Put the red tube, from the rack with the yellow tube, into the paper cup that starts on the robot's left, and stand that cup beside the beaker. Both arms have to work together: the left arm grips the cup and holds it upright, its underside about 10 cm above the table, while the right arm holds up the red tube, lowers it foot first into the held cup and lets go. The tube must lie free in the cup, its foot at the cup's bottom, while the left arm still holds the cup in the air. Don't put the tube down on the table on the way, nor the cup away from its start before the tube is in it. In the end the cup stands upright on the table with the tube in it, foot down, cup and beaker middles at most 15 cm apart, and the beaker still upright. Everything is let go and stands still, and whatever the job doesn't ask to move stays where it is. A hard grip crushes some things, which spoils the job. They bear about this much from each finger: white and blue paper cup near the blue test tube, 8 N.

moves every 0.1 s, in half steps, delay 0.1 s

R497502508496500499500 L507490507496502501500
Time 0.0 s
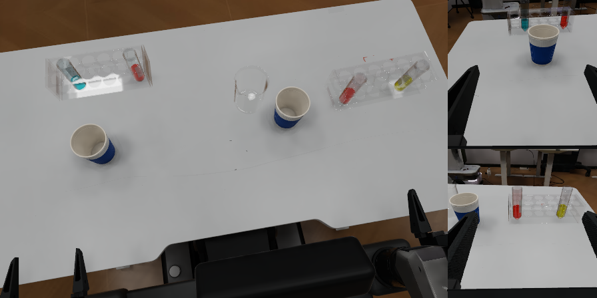C571 R593627273482497598598497518095 L428639246485505599599504514095

R493504515494498499500 L512482514491504503500
R489508529488498498493 L511486528482506501500
R486512536484496497493 L512498539473510502500
R485520552479496494489 L508514548465512500500
R481522562475494494493 L501522551464514498500
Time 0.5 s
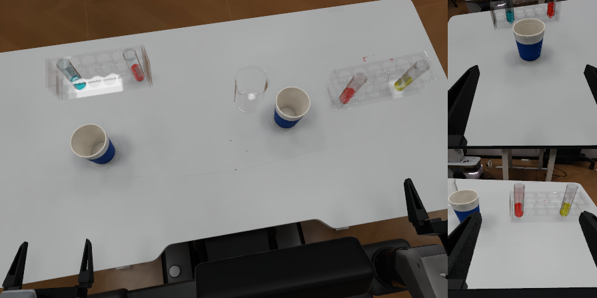C571 R591627280480505598598497520086 L433638253497522598600508501095

R480530572472492495489 L493526554466518496500
R479532576472490495492 L492526556470526495500
R486536579473494493489 L464524559477516494500
R486536579475492494492 L471524560481528495500
R484536579478488496489 L464526559487530494500
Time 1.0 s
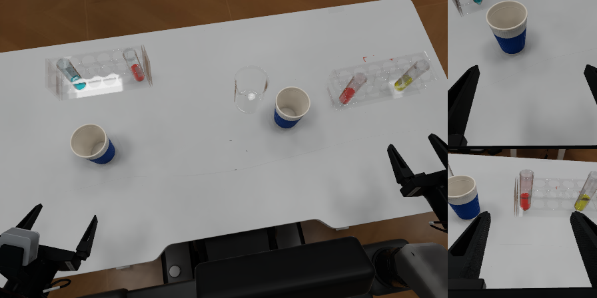C571 R586634298474526593596498528069 L432642267521541589597506475095

R489536577482490497492 L459526560493532495500
R493538578485492495489 L455534559497532493500
R489540575487490496492 L455538559501534492500
R492538572490490498500 L455548559506532489500
R493536566492490499500 L458556558509532485500
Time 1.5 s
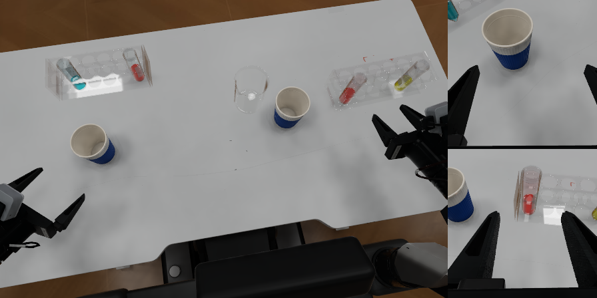C571 R583642317467536587593500536055 L423649281549538578583505445095

R495532554494492499500 L465558551507526483500
R494526546496492499500 L470556546505522483500
R497518532498494500500 L480542533504516487500
R498512524 L488530524502510488500
R498506512 L496516511501504494500
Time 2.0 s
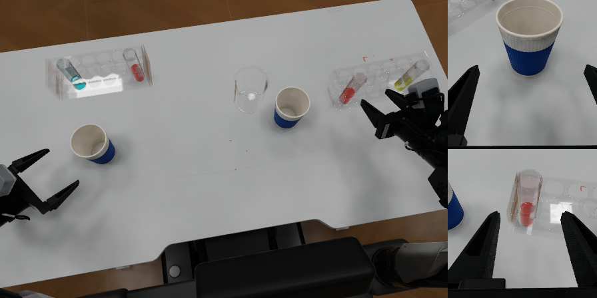C571 R582648327463539584592501540055 L417660291566526570573501431095

R497502504 L499506504
hold
hold
hold
R494502509 L512502510
R491506519 L523506520
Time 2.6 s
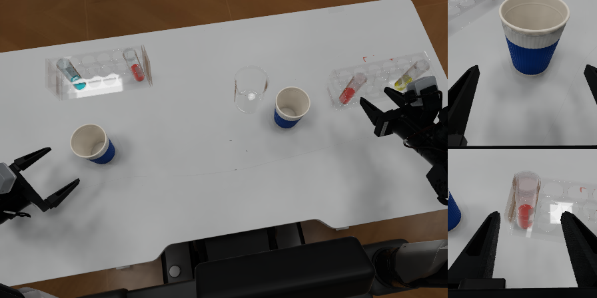C571 R582648328463539584592501540055 L417661292567525570573499431095

R482516533498498500495 L543512532502502502495
R474520544498498500495 L555516544500502502495
R471522550500498500495 L563518547502502502495
R471522548500498500495 L565522546500502500495
R478518535498500500495 L549520533500504500495
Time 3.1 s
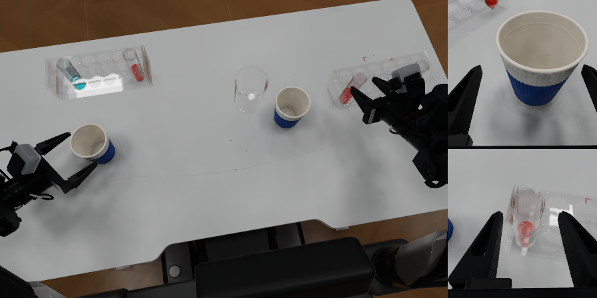C571 R578652338462539584591500541048 L428664303566525571573500432088

R483510526500500500495 L535514522500504500495
R490504512500498502495 L516508511498500500495
R495502505500500502495 L506504503500500500495
R496500499500500500495 L500502500500500500495
R496500499500500500495 L500502500498498500495
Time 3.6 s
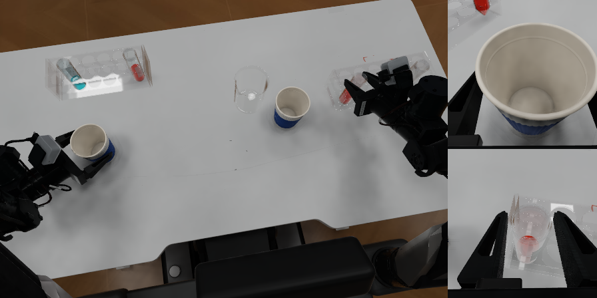C571 R576653341463539584591500541039 L433665306567525569572501430079

R496500499500498500495 L500502500498498500495
R498500500500498500495 L500502498498500500495
R498500498500500500495 L500502498500500500495
R498500500500500500495 L500500500500500500495
R498500500500500500495 L500500500500500500495
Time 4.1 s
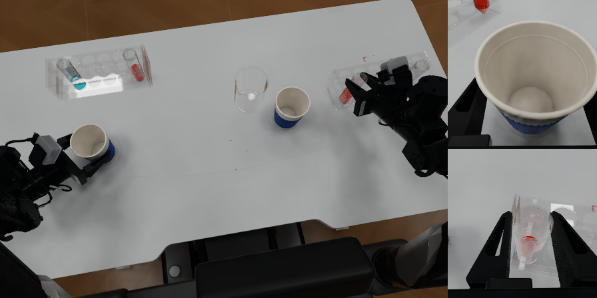C571 R576653341462539584591500541031 L433666306567525570572500430071

R500500500500500500495
R500500500500500500495
R500500500500500500495
R500488500500500500495 L500486500500500500508
R500474500500500500508 L500472500
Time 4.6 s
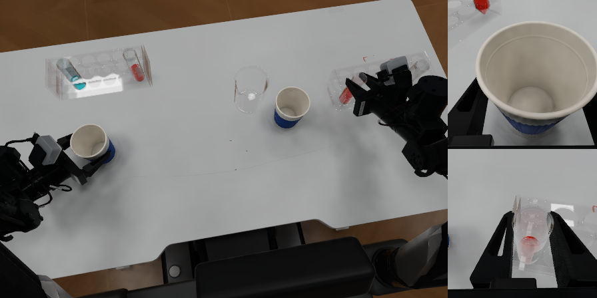C571 R576653341462540584591500541029 L433666306567526569572500430071

R500444500 L498440500
R500418502 L497416504
R500400502 L497398504506500503500
R500398502 L499396504
R500418502 L500416502
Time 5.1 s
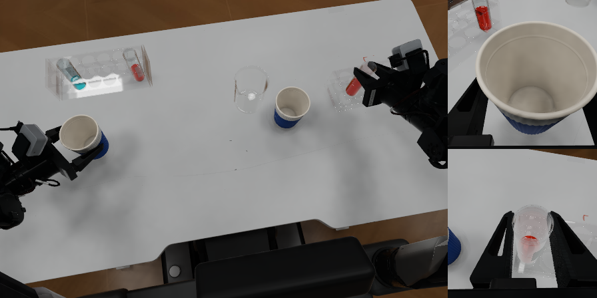C571 R576638341463541583591500541029 L433649306567527569572498430071

R500436502 L498436502
R500466500 L498468502
R498484500 L498488502
R498494500
hold
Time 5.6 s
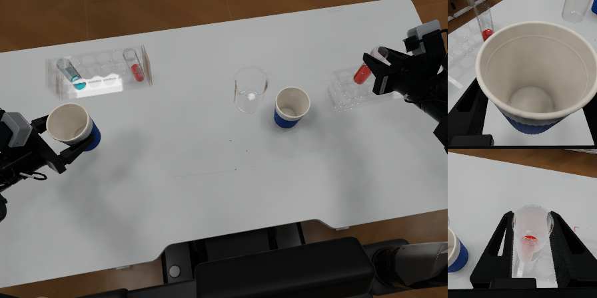C571 R576630341462539584591500541029 L433641306567526569572500430071

R500496500
R500496500
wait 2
R489484496500498500500 L516500503500504500500
R477474492500494500500 L534500504500508500500
R450452483502488500500 L568500508500516500500
R433442478502484500500 L592500510500520500500
R412432471502478500500 L614502511500526500500
R402430467502476500500 L624504511500530500500
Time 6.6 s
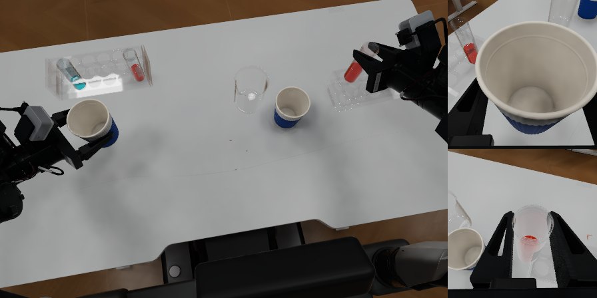C571 R563621337454541579587500550029 L448640308575525561563500422071

R394434466502474500500 L630504512498532500500
R393440463502474500500 L628500514500530500500
R389448463502472500500 L628500514500530500500
R387456462500472500500 L628500512500530500500
R384466464500472500500 L629500514500530500500
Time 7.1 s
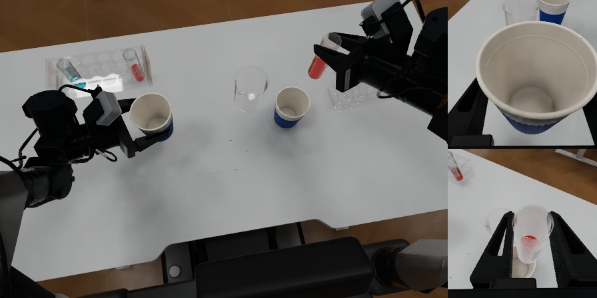C571 R538606328438539568574500567029 L478640311588525541542500409071

R382468464500472500500 L628502512500530500500
R381478461498472500500 L616502512500528500500
R379486461498472500500 L606502510500524500500
R390502465500474500500 L578500507500518500500
R400514469500476498500 L556502504500512500500
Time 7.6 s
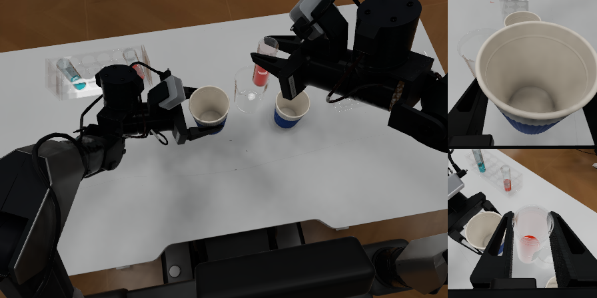C571 R511600319424538552557500582029 L503641314594525521522500402071

R429522478500482498500 L528500503500506500500
R450522483500488498500 L512500502
R477516494 L506500499
R490508498 L504500499
R496504501 L504500499
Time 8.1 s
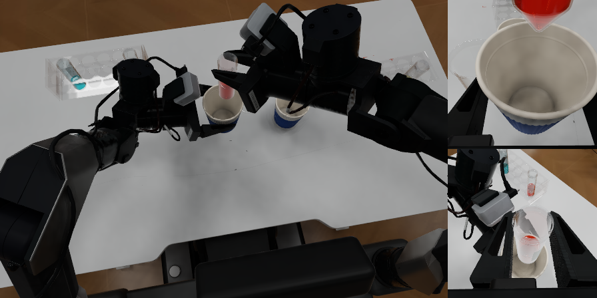C571 R501603315420539546550500587029 L506641315595525519520500402071

R498504502 L504500499
R498504502 L504500499
R498504502
R498504502
hold
hold
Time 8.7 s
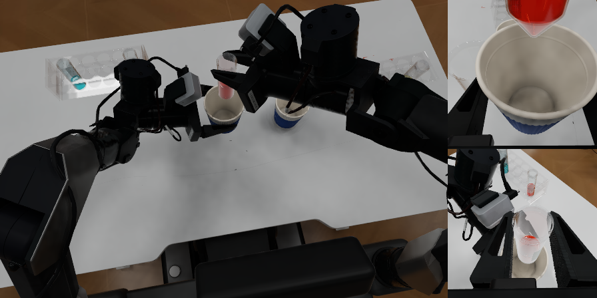C571 R500604315420539546549500587029 L506640314595525519519500402071

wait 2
R497516495
R495532491
R500562488500500502500
R504576489501500506500
R517582487504500511500
R522576488507502517500
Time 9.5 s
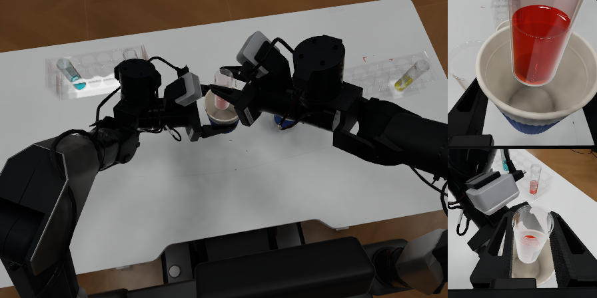C571 R499616314418533546548499588029 L506640314595525519519500402071

R522560490507502515500
R517548495505502509500
R510534500
R506528501
R504516503
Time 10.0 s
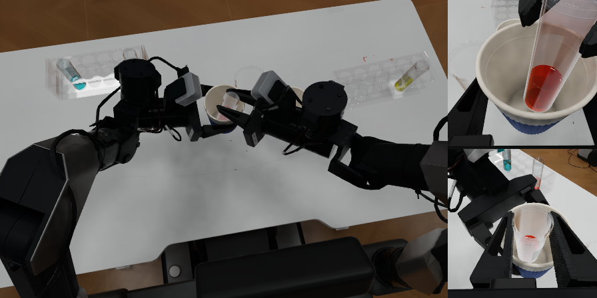C571 R502626311415524547549499587029 L506640314595525519519500402071

R504508503
R504502503
R504500503
R504500503
R504500503
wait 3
R500500502500500502533
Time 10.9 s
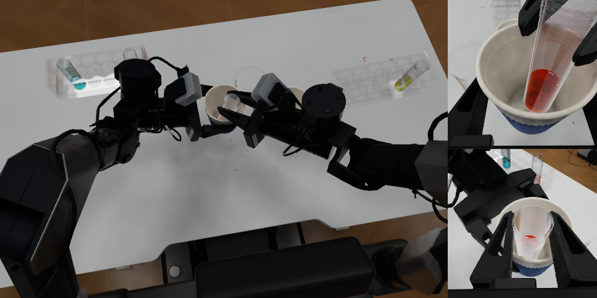C571 R502627312416525548549500587029 L506640314595525519519500402071

R500500502500500502533
R500500500500500500522
hold
hold
hold
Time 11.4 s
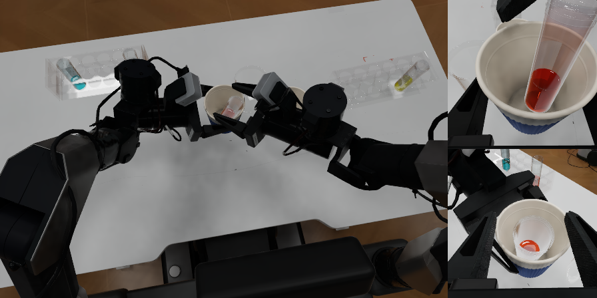C571 R503627312415524548549500587062 L506641314595525519519500402071

hold
R512498492
R525494486
R552484470
R572474462
R592468451
R603466447
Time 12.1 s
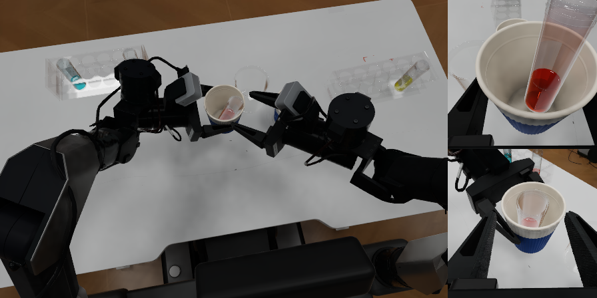C571 R515624305415525547549501587062 L506641314595525519519500402071

R600468448
R594470451
R571480464
R553484473
R528492489
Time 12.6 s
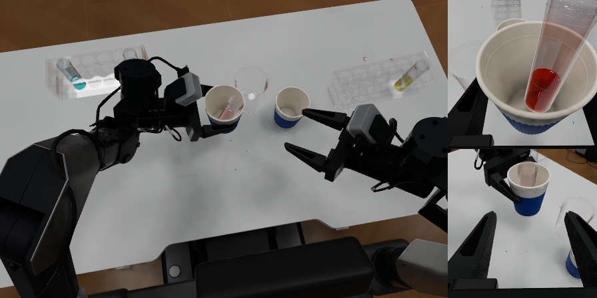C571 R534619294415524547549501587062 L506641314595525519519500402071

R511496496
hold
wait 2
L500518500
L500534500
L500564498
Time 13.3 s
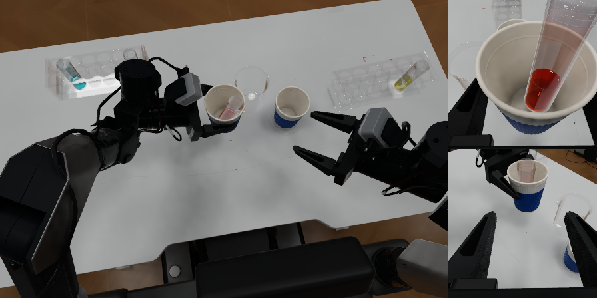C571 R535618294415524548549501587062 L507642315595525519519501402071

L498582498
L498590498
L498590498
L498572498
L498556498
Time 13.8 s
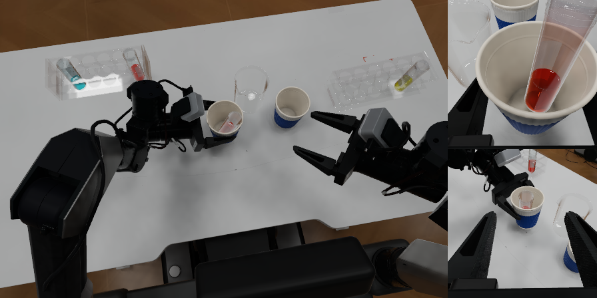C571 R535618294415524548549501587062 L507661315595525519519500402071

L498536498
L498524500
L498514500
L498508500
L498506500
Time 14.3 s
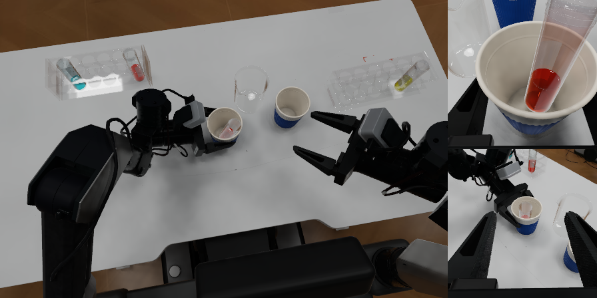C571 R535618294415524548549501587062 L507666315595525519519500402071

L498504500
L498504500
L498504500
L498504500
L498504500
L498504500
hold
L500502500500500500523
L500502500500500500523
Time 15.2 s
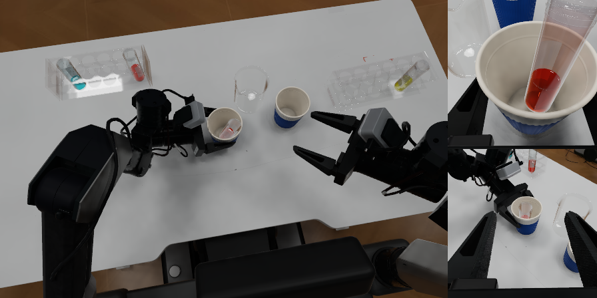C571 R535618294415524548549501587062 L507666315595525519519500402079

L500500500500500500515
hold
L500496500
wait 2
L488496498
L476494496
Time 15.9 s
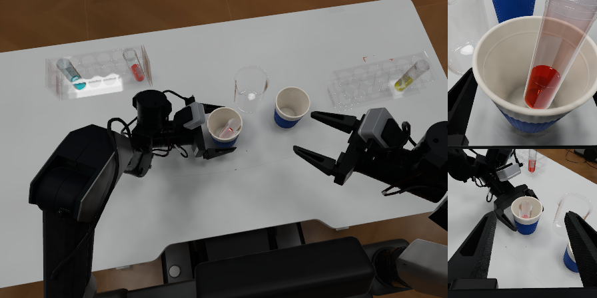C571 R535618294415524548549501587062 L506667314595526518519500402093

L453484490
L435478489
L425468489
L425462489
L443464492
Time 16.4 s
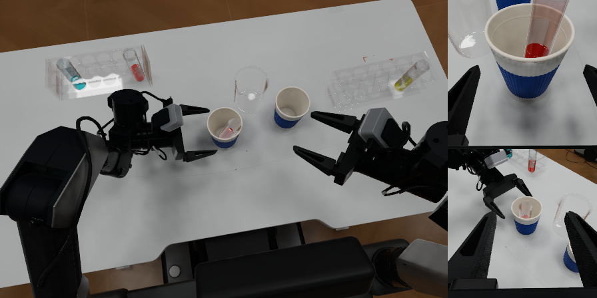C571 R535618294415524548549501587062 L493662311595526518518500402093

L458468495
L478482496
L492492501
hold
hold
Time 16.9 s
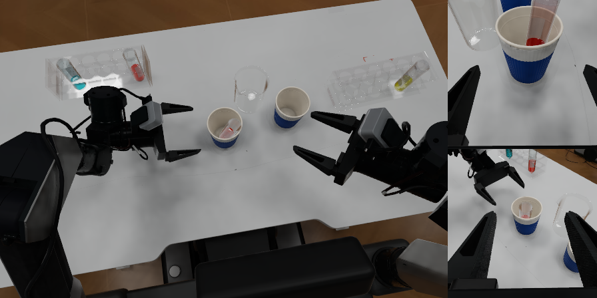C571 R535618294415524548549501587062 L487658310595526519519500402093

hold
hold
hold
hold
hold
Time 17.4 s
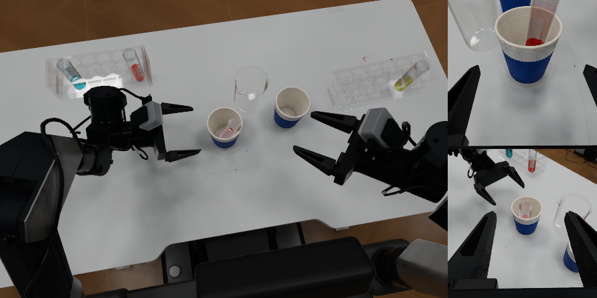C571 R535618294415524548549501587062 L487658310595526518519500402093

hold
hold
hold
hold
hold
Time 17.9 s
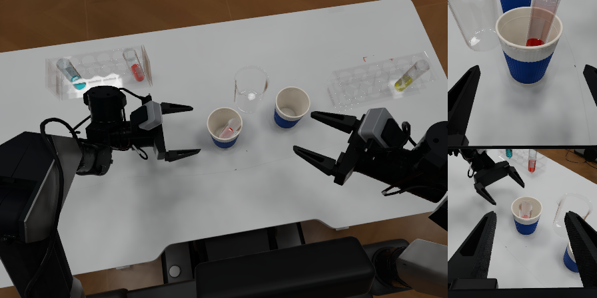C571 R535618294415524548549501587062 L487658310595526519519500402093

done
